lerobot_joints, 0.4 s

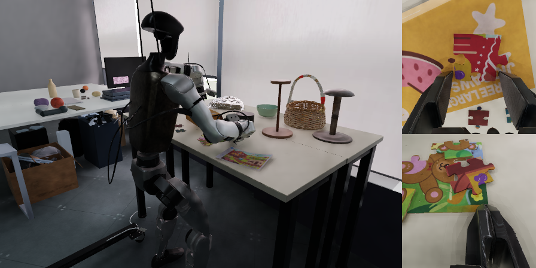R joints -35 -33 22 20 8 6 62, 306 -52 11, 19 82 -54, 98 -20 4, 0. L joints -95 52 -90 37 -67 66 -39, 358 218 78, 16 -7 -98, -51 -86 -2, 51. Camera -397 -835 400, 54 77 -33, 82 -58 0
{"right_j1.pos": -34.5, "right_j2.pos": -33.0, "right_j3.pos": 21.8, "right_j4.pos": 19.8, "right_j5.pos": 7.8, "right_j6.pos": 5.9, "right_j7.pos": 61.5, "right_grip.pos": 0, "left_j1.pos": -95.5, "left_j2.pos": 52.4, "left_j3.pos": -89.7, "left_j4.pos": 36.9, "left_j5.pos": -67.1, "left_j6.pos": 65.8, "left_j7.pos": -39.4, "left_grip.pos": 62}

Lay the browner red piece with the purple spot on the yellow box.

{"right_j1.pos": -34.5, "right_j2.pos": -33.0, "right_j3.pos": 21.8, "right_j4.pos": 19.8, "right_j5.pos": 7.8, "right_j6.pos": 5.9, "right_j7.pos": 61.5, "right_grip.pos": 0, "left_j1.pos": -95.2, "left_j2.pos": 52.8, "left_j3.pos": -89.0, "left_j4.pos": 36.0, "left_j5.pos": -67.8, "left_j6.pos": 65.8, "left_j7.pos": -38.3, "left_grip.pos": 70}
